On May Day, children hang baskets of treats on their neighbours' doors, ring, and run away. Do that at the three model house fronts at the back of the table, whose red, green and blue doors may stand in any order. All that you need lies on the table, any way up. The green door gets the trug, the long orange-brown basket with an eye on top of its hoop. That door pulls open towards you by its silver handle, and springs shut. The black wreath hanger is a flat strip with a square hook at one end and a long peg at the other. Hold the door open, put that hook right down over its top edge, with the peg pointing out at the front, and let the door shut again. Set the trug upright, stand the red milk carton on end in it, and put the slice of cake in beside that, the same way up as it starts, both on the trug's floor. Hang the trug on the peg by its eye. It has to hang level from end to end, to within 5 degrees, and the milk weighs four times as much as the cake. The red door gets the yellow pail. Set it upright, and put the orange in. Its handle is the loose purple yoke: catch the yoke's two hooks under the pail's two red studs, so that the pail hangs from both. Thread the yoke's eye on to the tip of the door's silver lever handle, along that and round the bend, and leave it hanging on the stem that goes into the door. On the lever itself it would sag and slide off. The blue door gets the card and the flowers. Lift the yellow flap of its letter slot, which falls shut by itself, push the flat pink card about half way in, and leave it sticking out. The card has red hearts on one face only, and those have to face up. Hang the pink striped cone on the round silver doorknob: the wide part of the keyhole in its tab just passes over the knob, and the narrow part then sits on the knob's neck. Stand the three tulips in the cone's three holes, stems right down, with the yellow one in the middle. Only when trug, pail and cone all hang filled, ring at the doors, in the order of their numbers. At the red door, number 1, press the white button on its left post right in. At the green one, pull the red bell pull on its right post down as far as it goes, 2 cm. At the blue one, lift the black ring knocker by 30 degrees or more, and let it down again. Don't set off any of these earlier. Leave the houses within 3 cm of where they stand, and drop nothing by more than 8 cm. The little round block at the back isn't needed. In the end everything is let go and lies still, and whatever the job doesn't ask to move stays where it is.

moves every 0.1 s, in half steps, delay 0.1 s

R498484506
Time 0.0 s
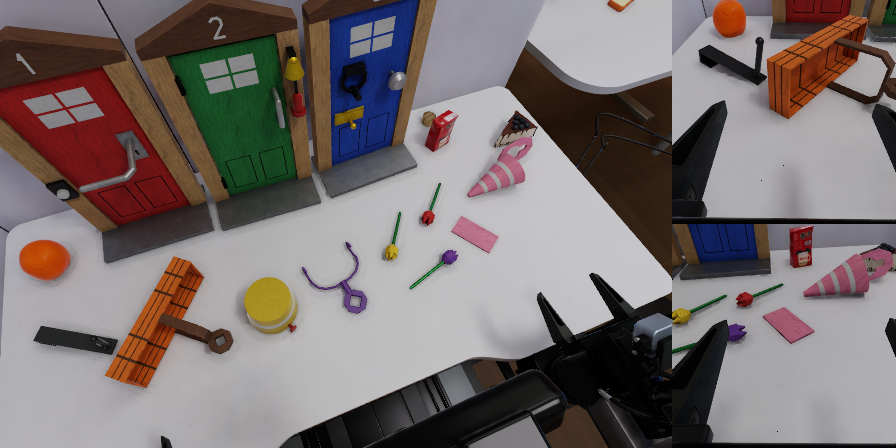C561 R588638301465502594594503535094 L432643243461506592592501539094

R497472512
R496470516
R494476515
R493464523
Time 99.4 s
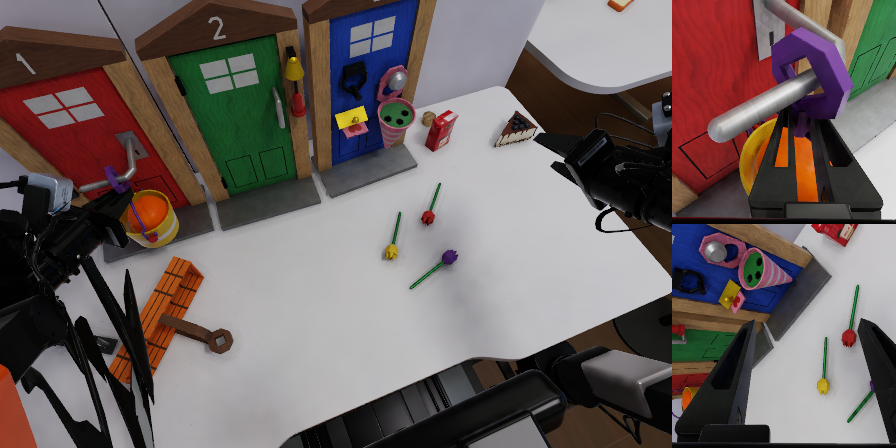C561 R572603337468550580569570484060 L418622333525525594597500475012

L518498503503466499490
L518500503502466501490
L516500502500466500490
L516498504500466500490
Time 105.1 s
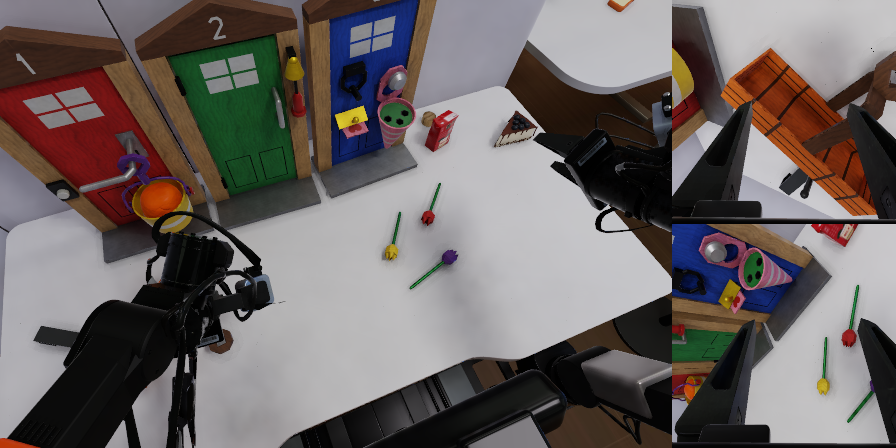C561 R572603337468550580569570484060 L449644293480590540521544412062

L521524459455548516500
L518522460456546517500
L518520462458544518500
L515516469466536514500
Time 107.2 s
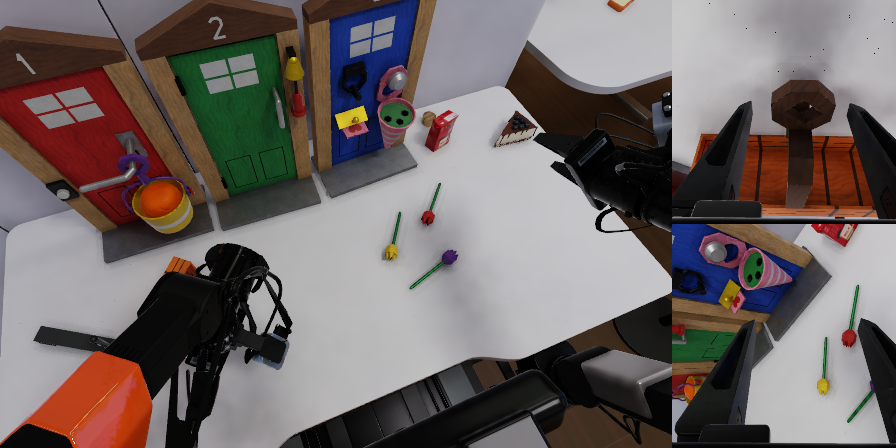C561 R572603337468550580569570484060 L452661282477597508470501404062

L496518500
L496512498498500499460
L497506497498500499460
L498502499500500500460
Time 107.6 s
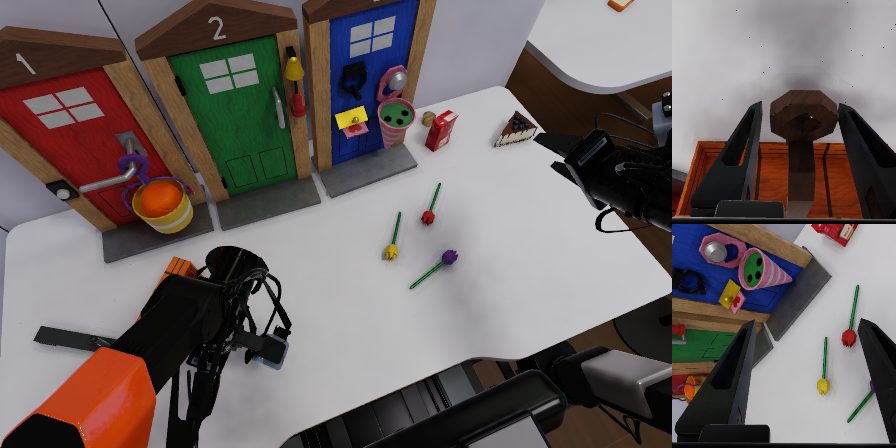C561 R572603337468550580569570484060 L452663282478597507470500404038

L498502499500500500463
L498502499500500500463
L498502499500500500463
hold
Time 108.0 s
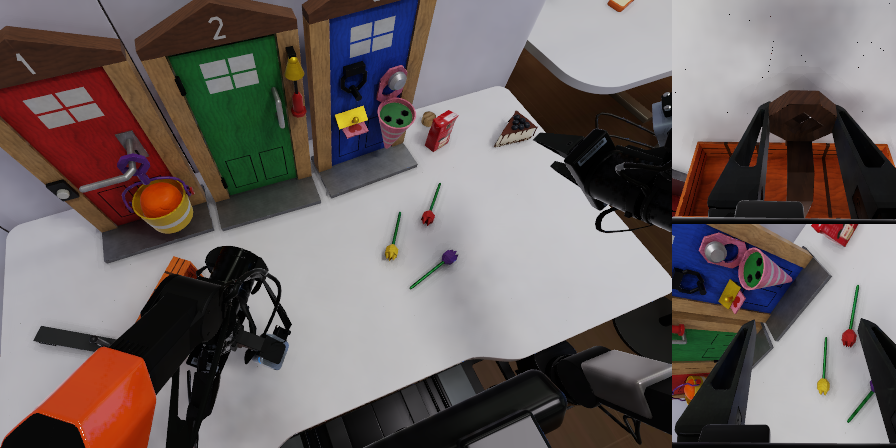C561 R572603337468550580569570484060 L452663282478597507470500404038

hold
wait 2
L500478500
L500454500
L504434506509494499490
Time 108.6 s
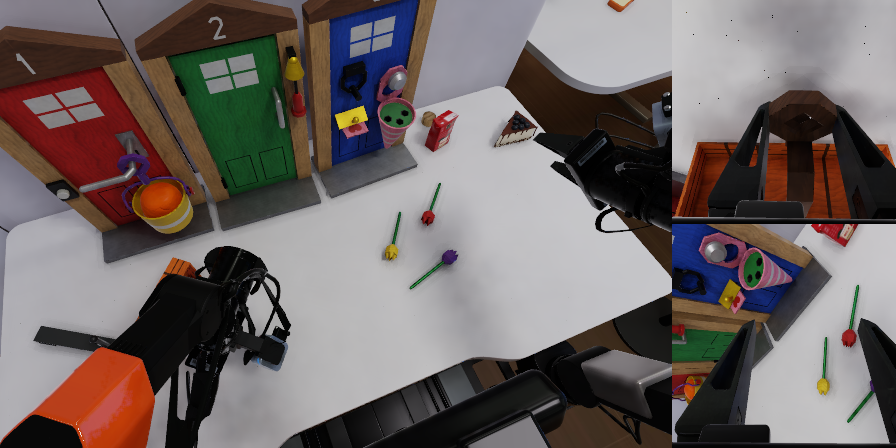C561 R572603337468550580569570484060 L452662281478597505470499404038

L509426515517488500490
L515428521531476504490
L524436531542468504490
L528442531550462499490
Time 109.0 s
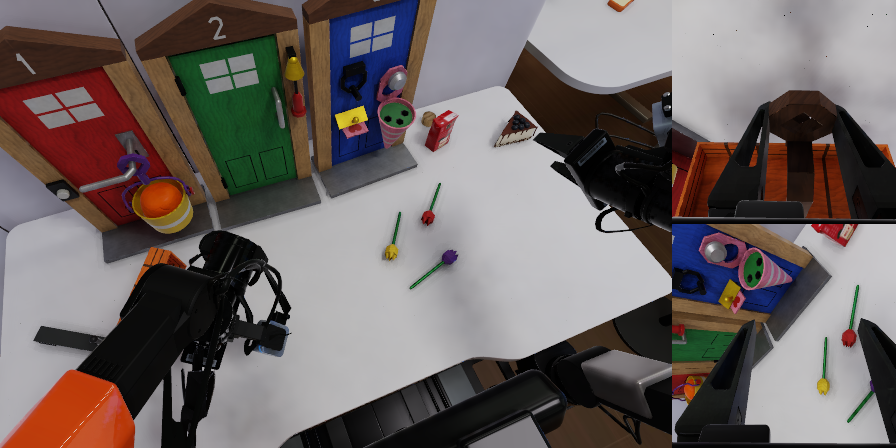C561 R572603337468550580569570484060 L453649284473595517487514402038

L530444532554460496490
L529444529553462491490
L530446527552462489490
L528446527552462484490
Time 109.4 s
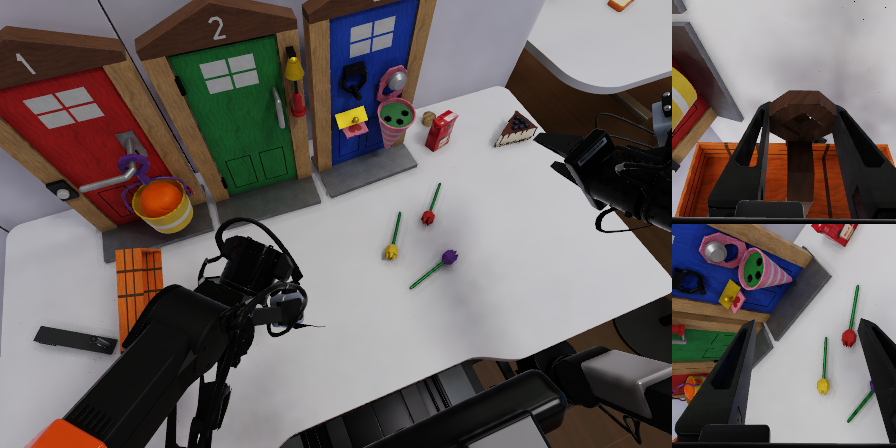C561 R572603337468550580569570484060 L458639291467585541518549415038

L531448525551464480490
L529448525551466475490
L529448525552468474490
L527448524551468469490
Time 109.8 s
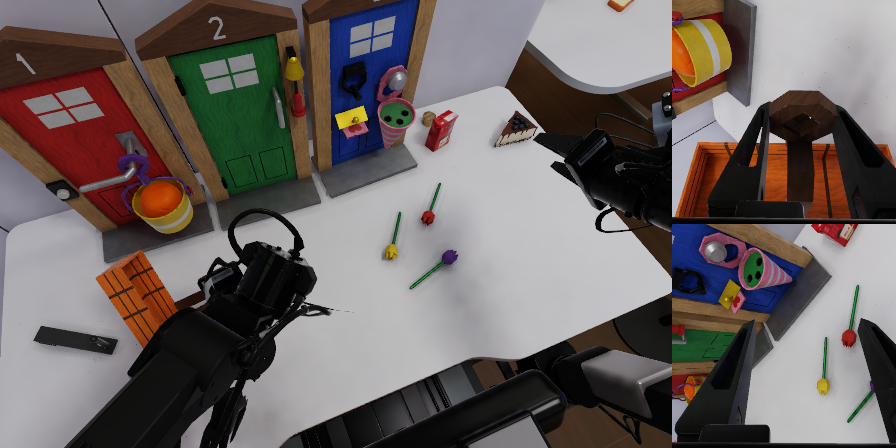C561 R572603337468550580569570484060 L462631296466574558544567441038

L527450524550470467490
L525452523548472466490
L525454523547472463490
L528466527543476463490
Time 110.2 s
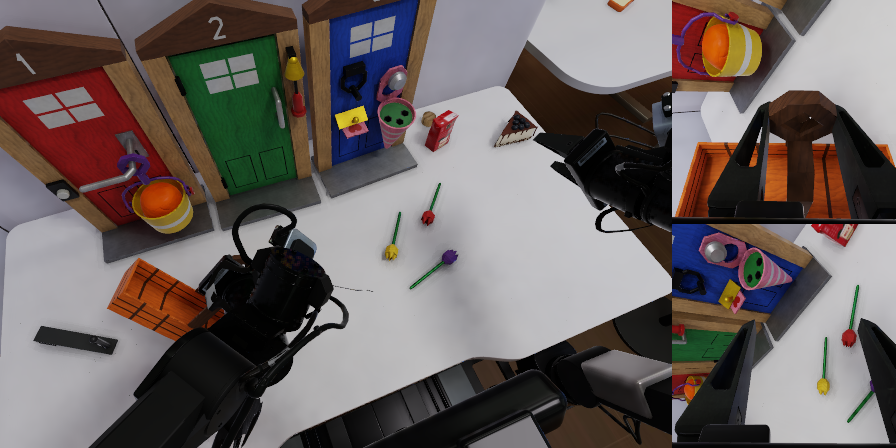C561 R572603337468550580569570484060 L466623302466559573570568479038

L530478532540478465490
L537502543539478462490
L541524553540480460490
L546542562540480460490
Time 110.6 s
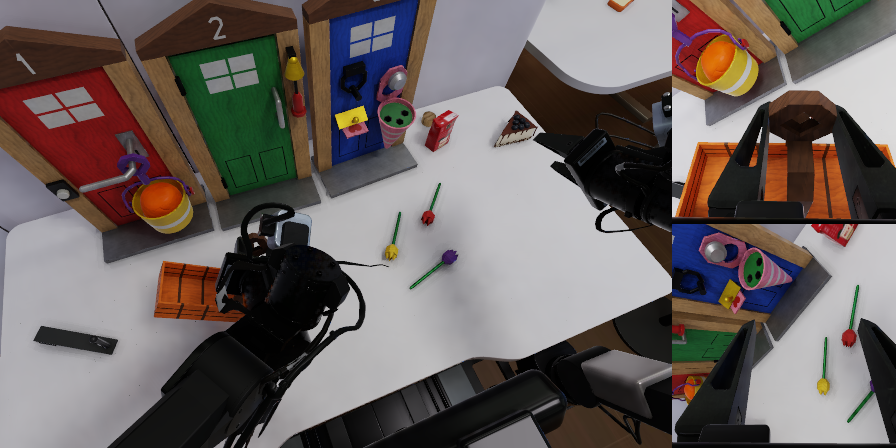C561 R572603337468550580569570484060 L471620310466544583588547511038

L547548565541480458490
L545544559535484462490
L540538551529486466490
L532524539524490473490
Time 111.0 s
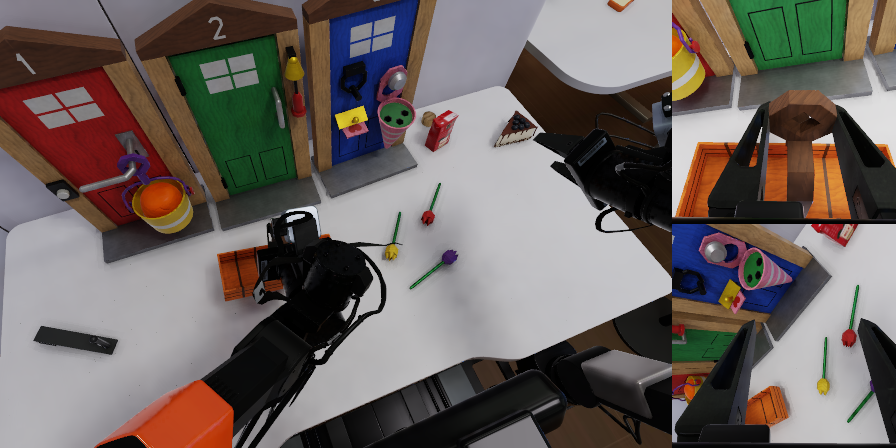C561 R572603337468550580569570484060 L479630323464531588593513534038

L527512530519494480490
L517500516512498487490
L511496505506500496490
L508490501
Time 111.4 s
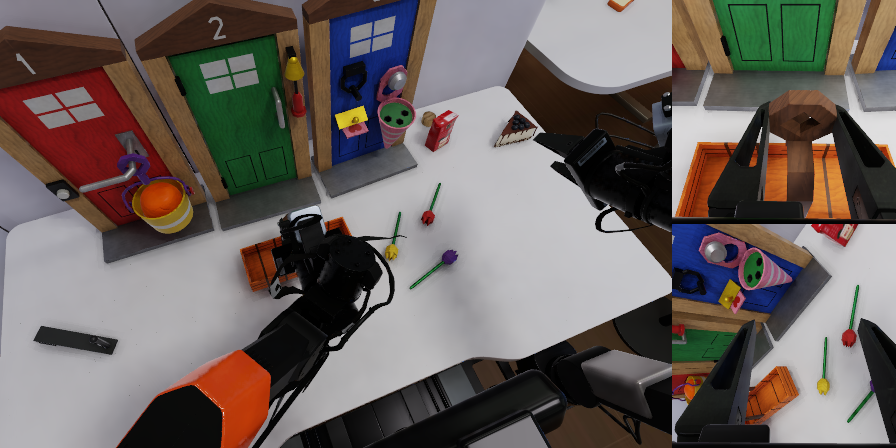C561 R572603337468550580569570484060 L482633327463527589593504537038

L507490499
L507492499
L507492499
L504494500
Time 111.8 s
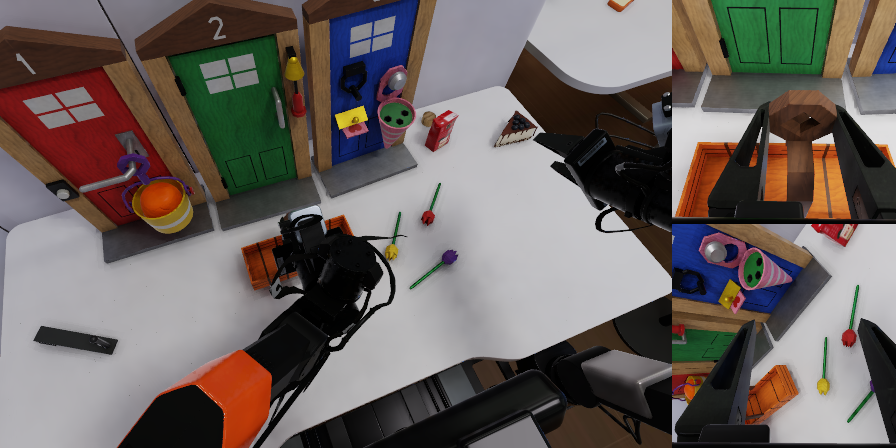C561 R572603337468550580569570484060 L482633327464526589593503537038

L503494499
L503496499
L502496501
hold
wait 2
